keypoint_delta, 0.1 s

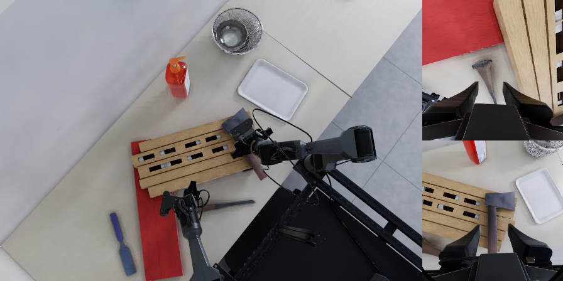R 123 1158 232, -22 91 36, 84 -1 55, 59. L -72 1222 4, 2 100 3, 16 -3 99, 51. Camera 1340, 0 98 19, 100 0 0

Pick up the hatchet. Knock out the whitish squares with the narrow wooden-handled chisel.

R498500500493499496499501502 L523499496492502502507499491
